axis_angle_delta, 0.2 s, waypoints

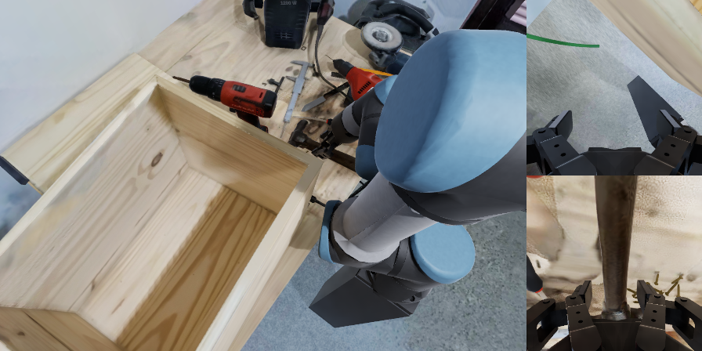R 316 -466 36, 37 5 -93, -15 99 0, 48. L 330 305 312, -2 1 -100, -67 -74 1, 85. Camera 163 1 799, 26 -35 -90, -80 -60 1

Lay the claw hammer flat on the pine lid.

right position: 0.3 0.1 -0.7; rotation: 0.57 0.71 -0.41 0.1; gripper: 4.8
